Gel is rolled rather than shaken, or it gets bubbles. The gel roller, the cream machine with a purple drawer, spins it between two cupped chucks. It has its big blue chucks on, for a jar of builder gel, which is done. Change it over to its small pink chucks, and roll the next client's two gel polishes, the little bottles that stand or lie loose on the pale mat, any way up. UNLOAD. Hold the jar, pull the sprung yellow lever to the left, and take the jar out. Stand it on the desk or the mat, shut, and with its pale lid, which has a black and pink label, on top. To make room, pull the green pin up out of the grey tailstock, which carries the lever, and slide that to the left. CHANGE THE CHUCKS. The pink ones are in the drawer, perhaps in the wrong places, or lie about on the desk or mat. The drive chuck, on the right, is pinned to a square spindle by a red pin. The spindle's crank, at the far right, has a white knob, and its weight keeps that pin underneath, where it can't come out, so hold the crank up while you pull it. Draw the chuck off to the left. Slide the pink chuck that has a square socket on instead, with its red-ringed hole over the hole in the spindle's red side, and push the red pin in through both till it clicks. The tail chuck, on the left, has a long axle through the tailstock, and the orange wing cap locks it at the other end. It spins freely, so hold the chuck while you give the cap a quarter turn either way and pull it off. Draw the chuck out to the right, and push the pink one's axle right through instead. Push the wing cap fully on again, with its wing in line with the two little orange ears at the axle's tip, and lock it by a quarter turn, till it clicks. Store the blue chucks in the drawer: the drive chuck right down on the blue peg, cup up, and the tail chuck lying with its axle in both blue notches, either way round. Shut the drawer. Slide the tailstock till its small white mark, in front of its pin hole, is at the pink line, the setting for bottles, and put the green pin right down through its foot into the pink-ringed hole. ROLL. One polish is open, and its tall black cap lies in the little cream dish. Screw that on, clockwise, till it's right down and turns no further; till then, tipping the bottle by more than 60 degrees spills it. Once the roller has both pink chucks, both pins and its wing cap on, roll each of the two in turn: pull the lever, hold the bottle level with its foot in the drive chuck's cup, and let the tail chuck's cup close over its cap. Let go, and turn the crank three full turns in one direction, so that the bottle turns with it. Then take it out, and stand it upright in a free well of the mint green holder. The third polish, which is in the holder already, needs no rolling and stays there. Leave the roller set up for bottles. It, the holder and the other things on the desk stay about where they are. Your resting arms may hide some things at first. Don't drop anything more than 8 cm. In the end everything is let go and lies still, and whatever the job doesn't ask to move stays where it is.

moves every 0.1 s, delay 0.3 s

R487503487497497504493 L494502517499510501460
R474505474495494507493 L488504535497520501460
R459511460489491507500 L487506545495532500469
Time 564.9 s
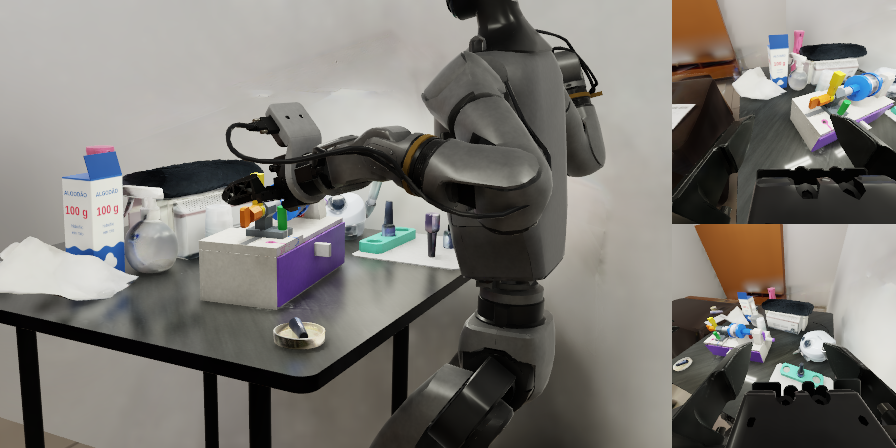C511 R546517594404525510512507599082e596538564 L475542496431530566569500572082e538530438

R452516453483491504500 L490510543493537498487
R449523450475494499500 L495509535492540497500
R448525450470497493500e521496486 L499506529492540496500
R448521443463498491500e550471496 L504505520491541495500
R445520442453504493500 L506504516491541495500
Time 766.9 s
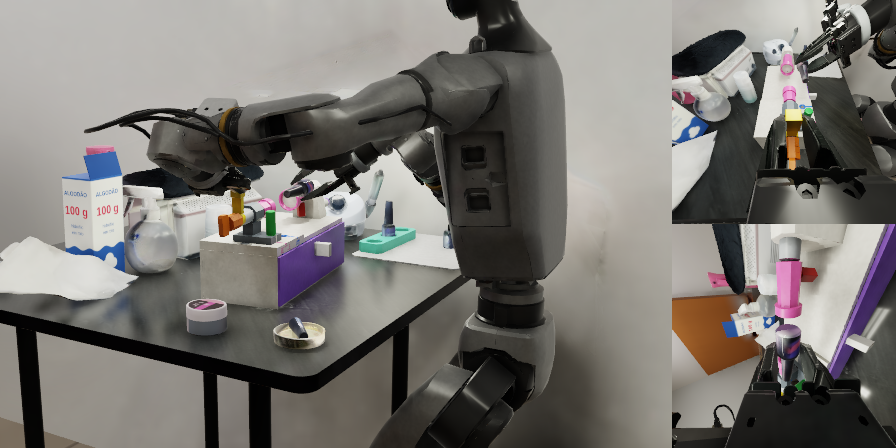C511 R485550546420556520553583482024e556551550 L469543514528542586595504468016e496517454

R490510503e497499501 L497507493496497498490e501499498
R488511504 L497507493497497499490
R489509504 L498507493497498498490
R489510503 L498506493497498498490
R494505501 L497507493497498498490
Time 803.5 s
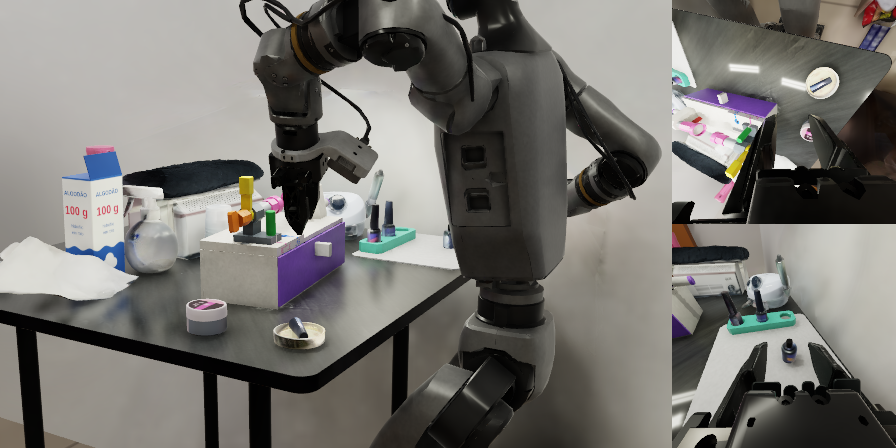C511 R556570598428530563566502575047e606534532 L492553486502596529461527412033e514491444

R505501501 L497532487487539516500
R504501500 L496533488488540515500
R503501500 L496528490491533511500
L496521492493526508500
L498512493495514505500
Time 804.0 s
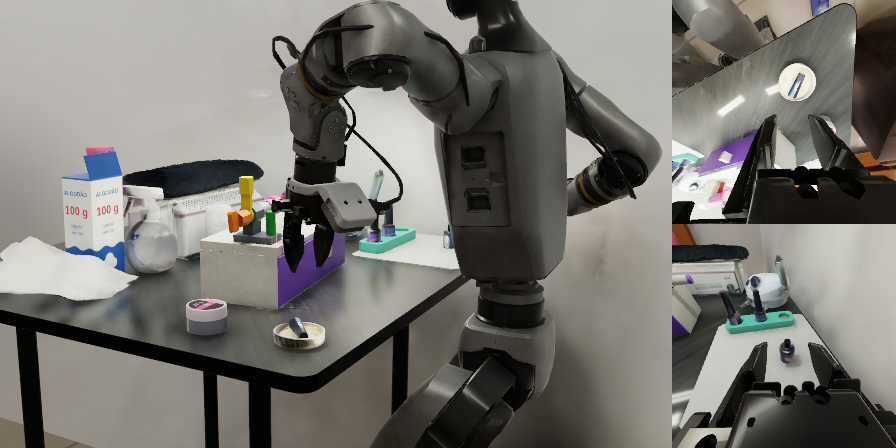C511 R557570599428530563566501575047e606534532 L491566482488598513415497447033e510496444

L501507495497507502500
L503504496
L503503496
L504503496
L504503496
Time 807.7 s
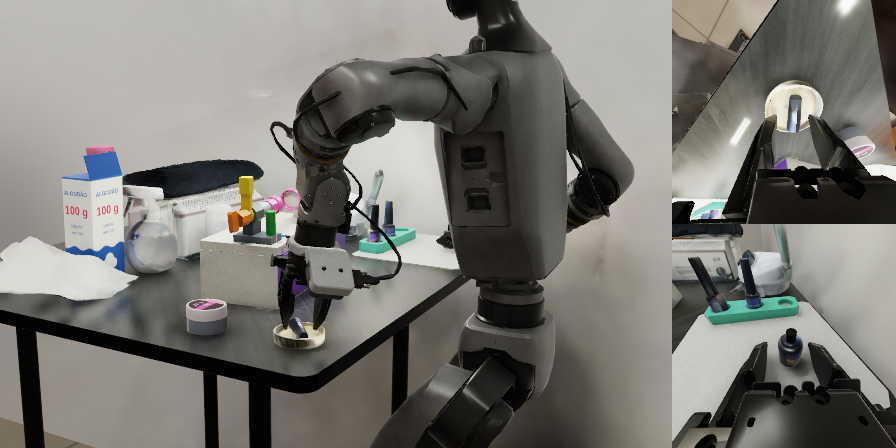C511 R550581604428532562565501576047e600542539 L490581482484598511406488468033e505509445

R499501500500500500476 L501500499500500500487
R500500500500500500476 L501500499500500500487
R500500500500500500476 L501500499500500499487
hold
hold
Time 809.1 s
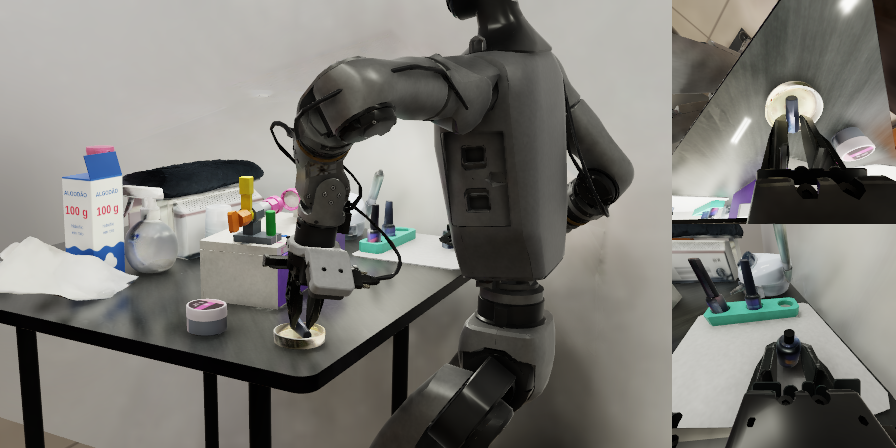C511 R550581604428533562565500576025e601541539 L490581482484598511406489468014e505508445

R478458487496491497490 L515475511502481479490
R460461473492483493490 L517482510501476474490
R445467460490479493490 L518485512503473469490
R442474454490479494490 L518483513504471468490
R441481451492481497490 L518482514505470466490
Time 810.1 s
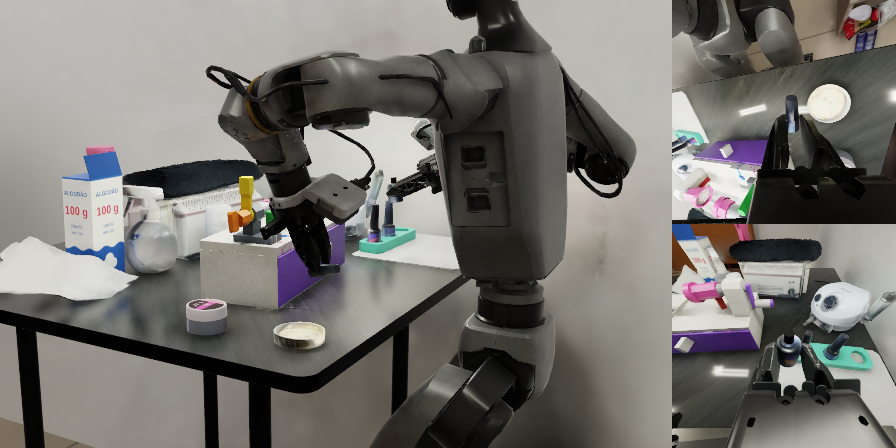C511 R518555580414544526531506595025e600538554 L498564489538589525455541421014e501507449

R451506459507491505490 L509476522511472466490
R458513465507493505490 L506475522512473466490
R476518479505496503490 L504474523513473466490
R488516489503498503490 L502474523513474466490
R496512496 L501474523513475465490
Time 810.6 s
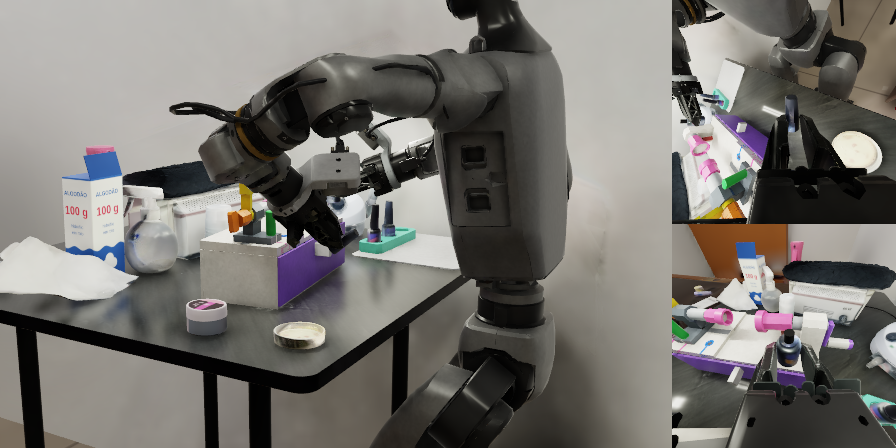C511 R494556560408536513515503599025e582548559 L504556497558559556517559421014e500508449

R497507498 L499474523513476464490
R496501498 L497473523513478463490
R497499498 L495473523513480462490
R498499498 L492472524512483460490
R498499497 L490472524510485459490e503511499
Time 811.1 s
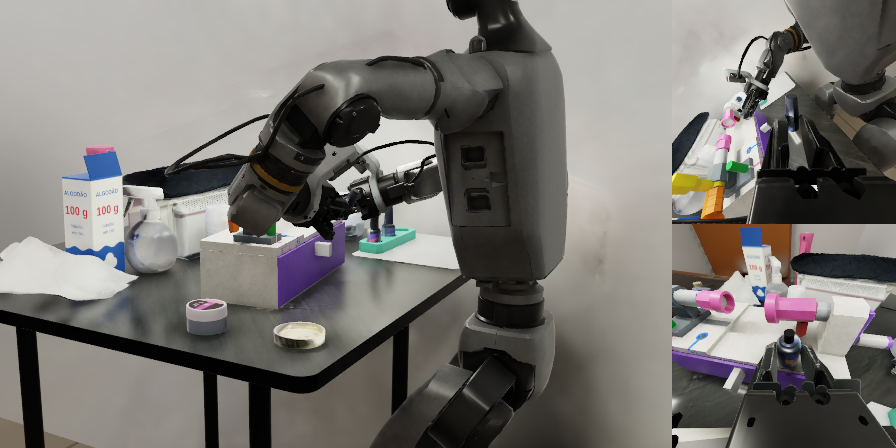C511 R492561558407534514515501599025e580549558 L505546506552516584571547447014e500511449

R498499497 L489477520507489466490e503508498
R498499497 L490480516506494474490
R498499498 L493485511505498487490
R499499499 L497492506503499494490
L499496503
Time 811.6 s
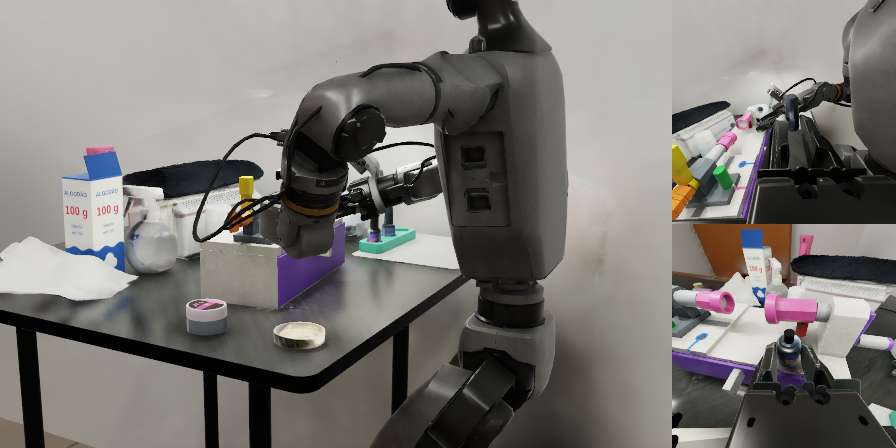C511 R492561558407533513514501599025e580549558 L502536515531481593595505469014e501515449

L500496502
L500496502
L500496502
L500497501
hold
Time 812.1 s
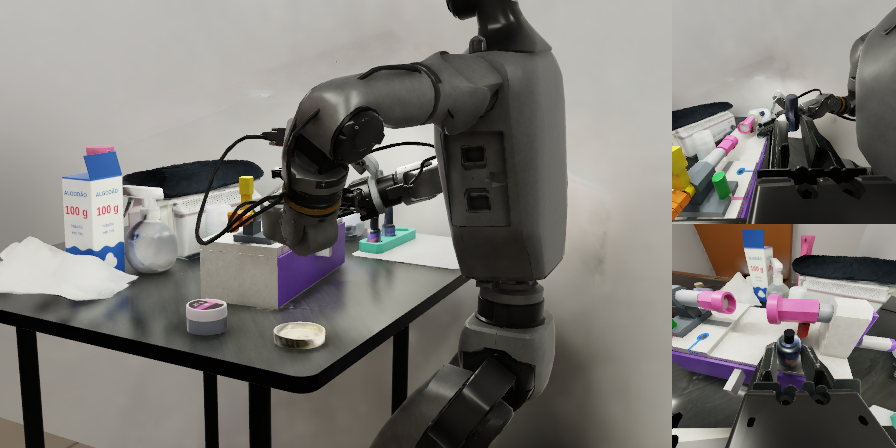C511 R491561558407533513514500599025e580549558 L501535516530479593595502469014e501515449

hold
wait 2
R500499500500500500514
R500499500500500500512
R500499500500500500509
R499499500
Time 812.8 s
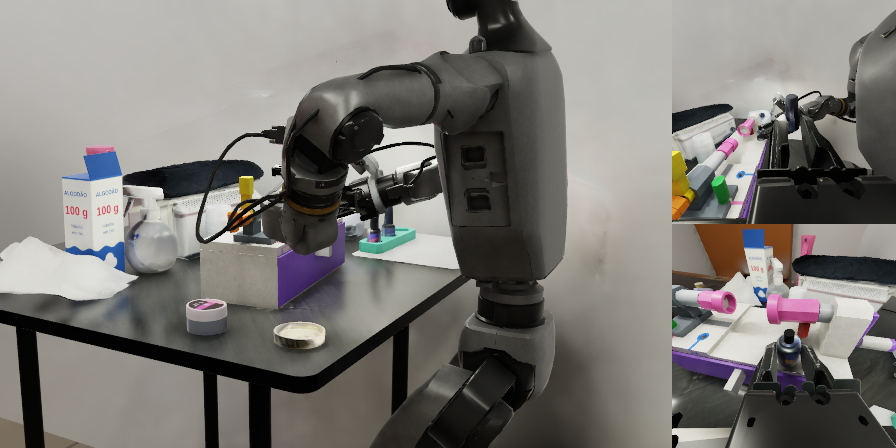C511 R491561558407534513514500599026e580549558 L501534516530478593595502469014e501515449

hold
hold
R500500500501500509500
R501498500503500518500
R501497500505500528500
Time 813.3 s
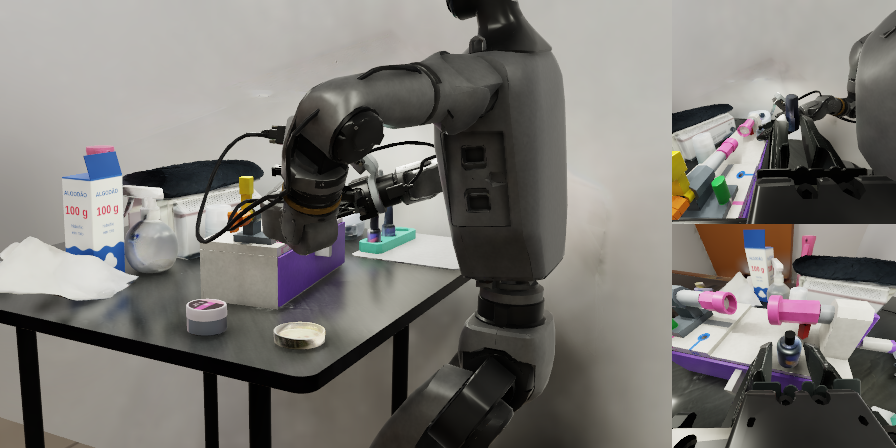C511 R491561558407533513514500599035e580550557 L501534516530478593595502469014e501515449

R501495499507500534500
R502496499506500530500
R504498497505499522500
R503498497503498512500
R502500498502499505500
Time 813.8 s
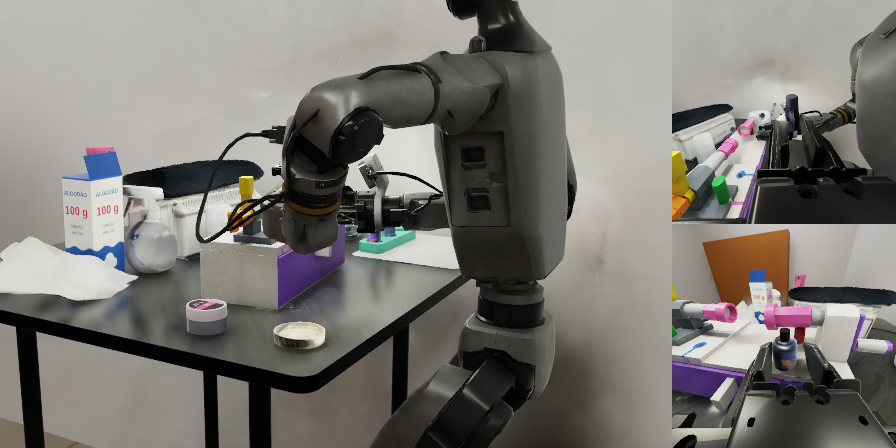C511 R491560559401496516516501599035e582550554 L501534516530478593595502469014e501515449

hold
hold
R501501499500500500465
R501501499500500500465
R500501499500500500477
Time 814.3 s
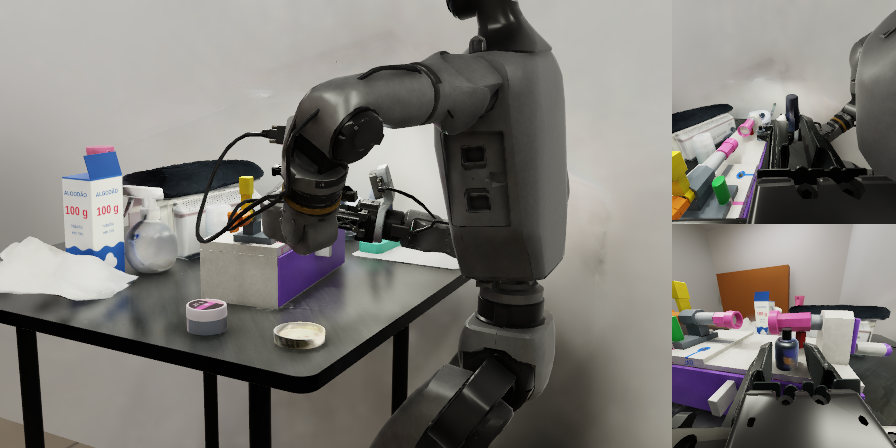C511 R492559558402485514515500599030e579551552 L501534516530478593595502469014e501515449

R501501499500500500476
R501501500500500499476
R500501500
hold
hold
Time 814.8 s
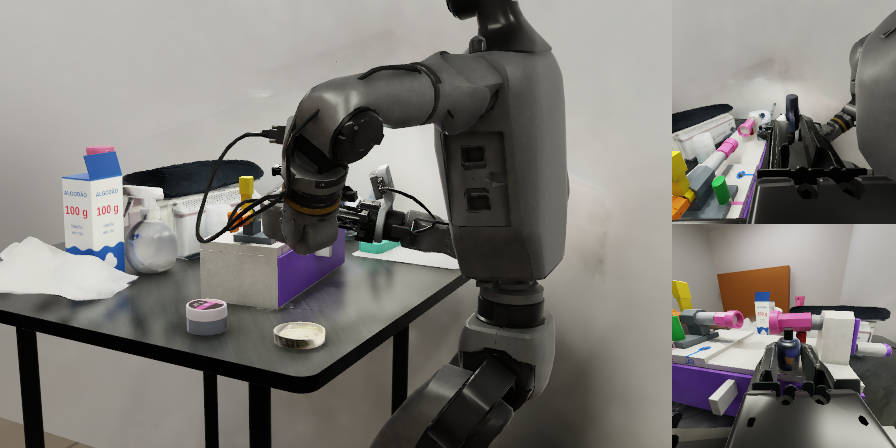C511 R492559558402485514514499599025e579551552 L501534516530478593595502469014e501515449

hold
hold
hold
R503495499 L501504519
R506490498 L503507538
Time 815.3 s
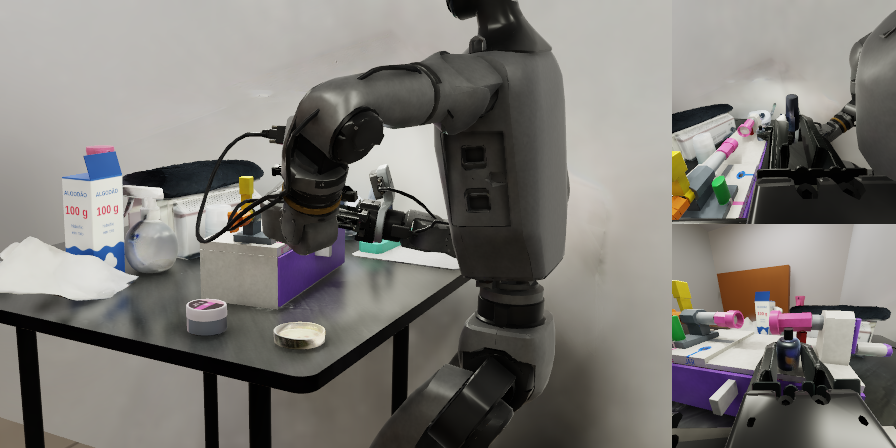C511 R492559558402485514514499599025e580551552 L501534516530478593595502469014e500516450

R513487492510497495490 L507513558498498500490
R518486487520495491490 L505516568496494500490
R521489484521492492490 L505520564496492501490
R521491485516490495490 L502523556496490502490e497531533
R513494490508493498490 L499521533497493503490e503523520
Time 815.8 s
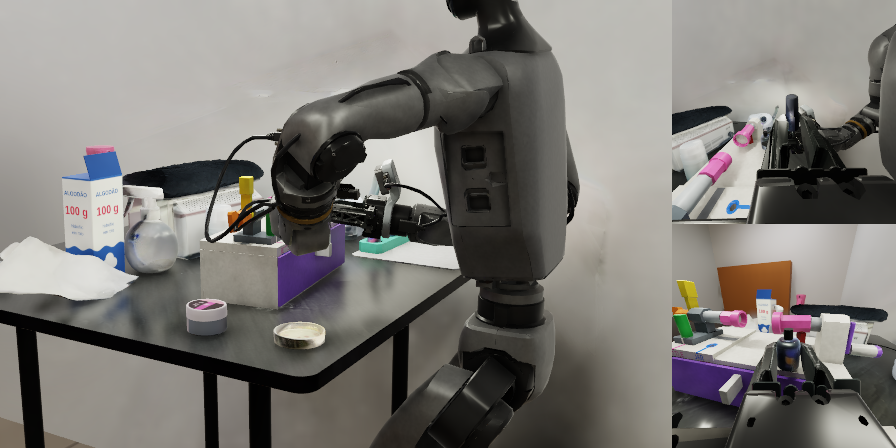C511 R496558556401492511511489599025e585549553 L503536535527476593596500472014e496523457

R505495495503496501490 L497516516498496503490
R500496498 L496508504499498503490
R500497499 L499504502
L500501500
hold
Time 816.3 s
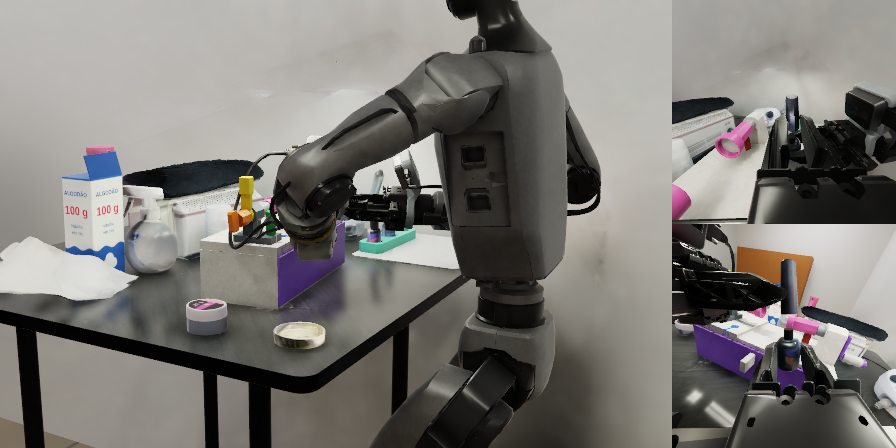C511 R502556553400496501502476597025e592545556 L503544549519480596598501480014e495532468

hold
hold
hold
hold
hold
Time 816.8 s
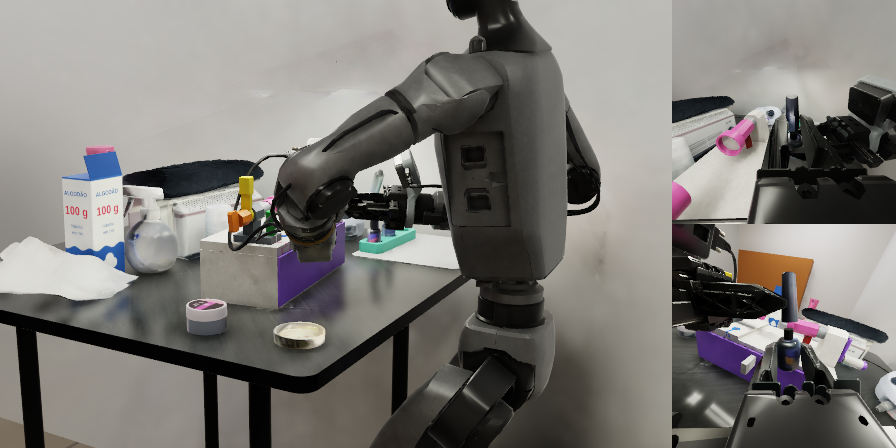C511 R502556552400495501502475597025e592545556 L503545549519480596598501480014e495533468

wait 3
L501502500497500501490
L502504500495500502490
L502503501496501502490
L502502501
L501504501
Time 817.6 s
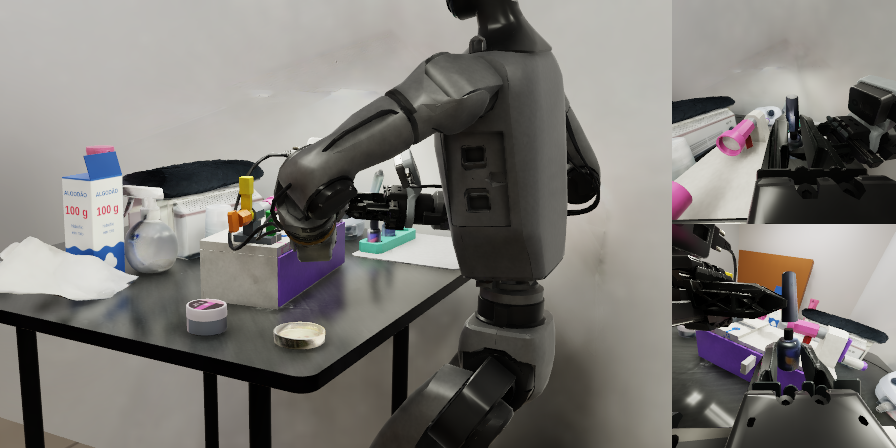C511 R502556552400495501502475597025e592545556 L503545549519482597598502481014e495533468

L501507502
L500506501
L500507501
L501508501
L500507501
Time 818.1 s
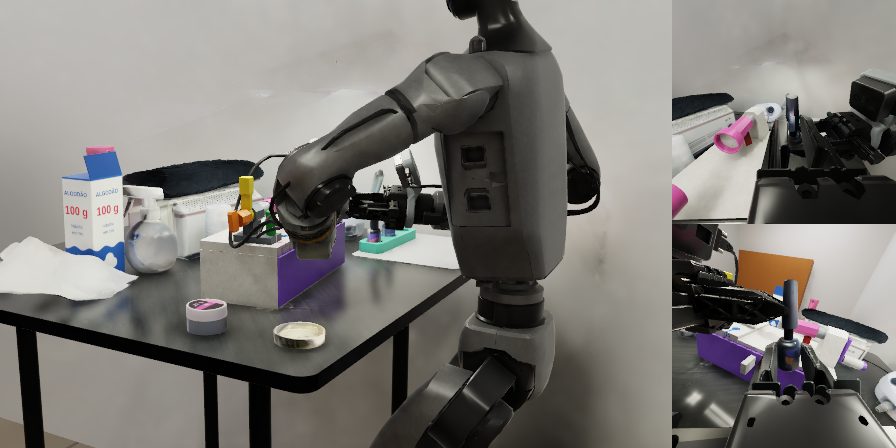C511 R502556553400495501502475597025e592545556 L504546550520484597598502480014e495532468

L500503500
hold
hold
hold
hold
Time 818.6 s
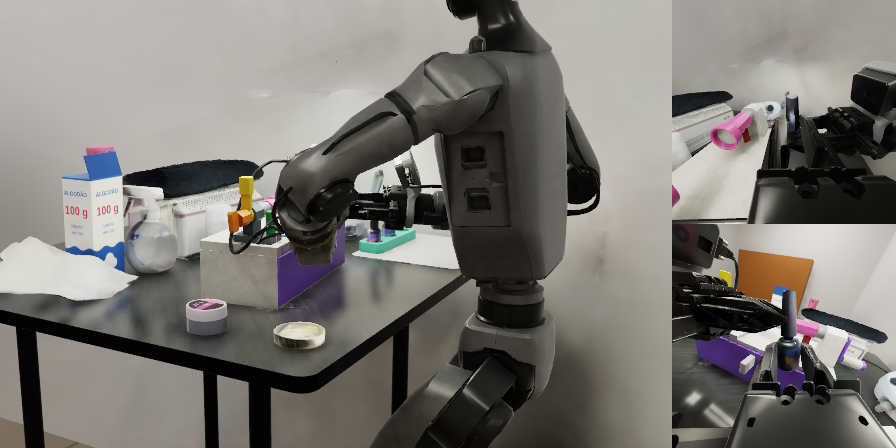C511 R502556553400495501502475597025e592545556 L504548550520484597598502480014e495534469

L500501500499500500525
L500501500499500500525
L500501500500500500519
hold
hold
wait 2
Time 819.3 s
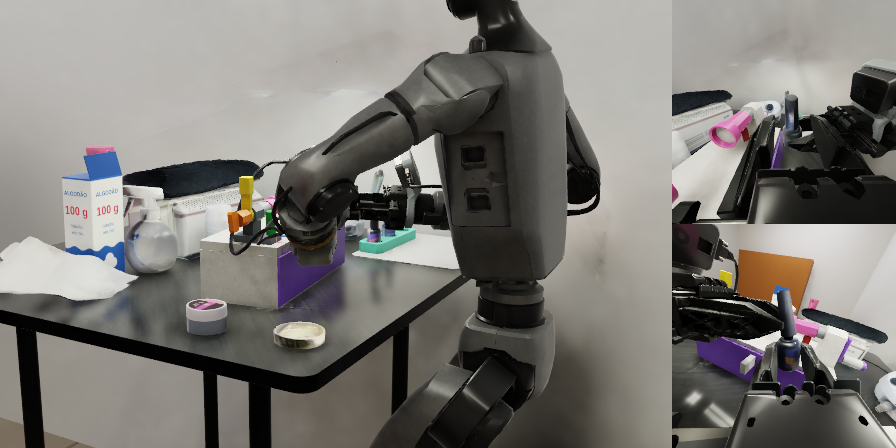C511 R502556553400495501502475597025e592545556 L504549550520484597598502480037e495533469

L501499502492504501500
L502498505484507503500
L503499505474511505500
L505502504469513506500
L505505501467513509500
L505507498467512512500
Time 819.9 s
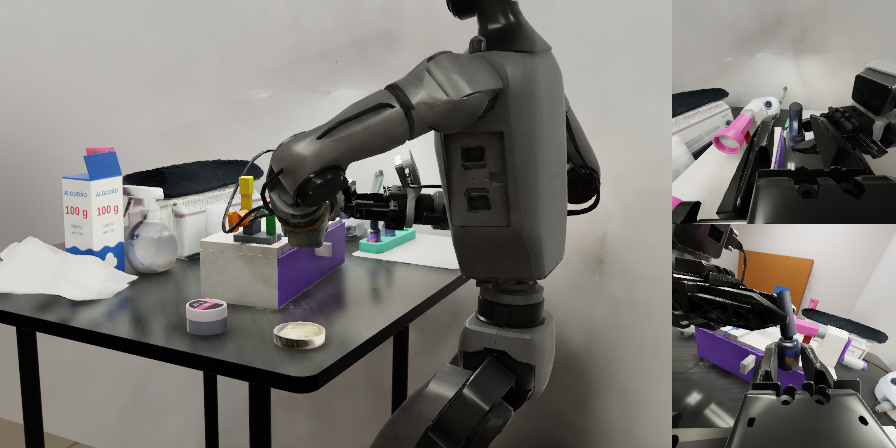C511 R502556553400495501502475597025e592545556 L503546551528500596596505472037e492525469

L502508495468511515500
L500507494468511516500
L499507495469510518500e498472523
L498507495470509519500e500474528
L494504496473508522500
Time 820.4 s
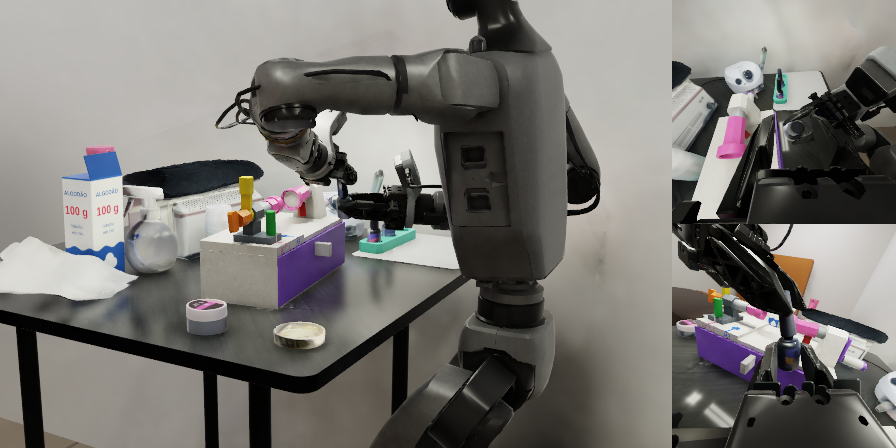C511 R502556553400495501502475597025e592545556 L505546551540554574585508448037e487505476

L491501498476508525500
L490502497477507526490
L489503496477506527490
L489501497482504523494
L489500498487501518500
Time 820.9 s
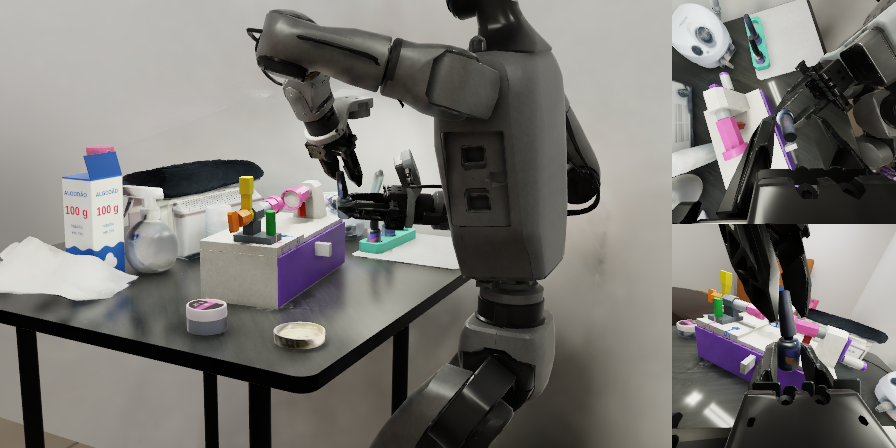C511 R502556553400495501502475597025e592545556 L506548550528586542572510431034e489493488

L489499500494499510500
L491498501498498505500
L492497502500497502500
L494497503
L494497503
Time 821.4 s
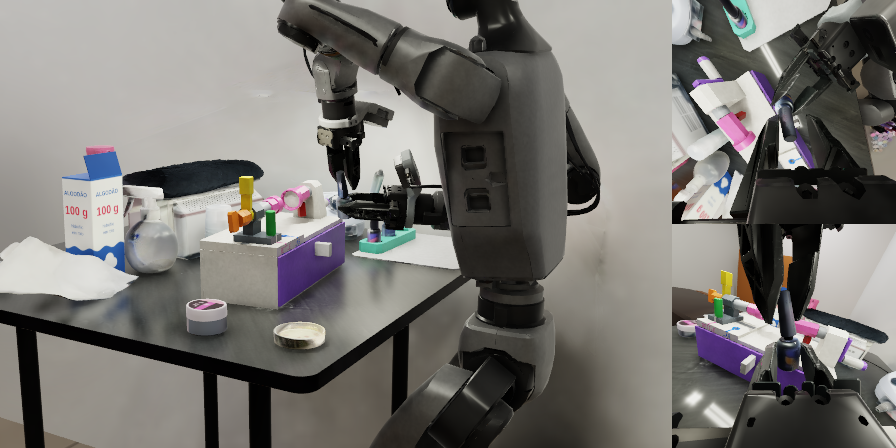C511 R502556552400495501502475597025e592545556 L505549548510597522564511424028e493486499

L495497503
L496497502
L497498501
hold
hold
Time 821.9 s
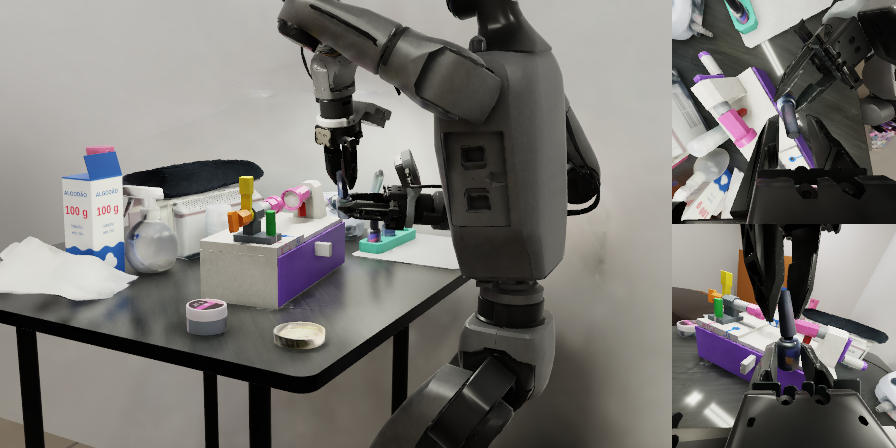C511 R502556552400495501502475597025e592545556 L504548549509597523565512425028e493486499

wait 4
L500499501508500499492
L499498501516501498492
L503499500514502497475
L508500501507503498479
L508500503502503499488
L507501502501502498489
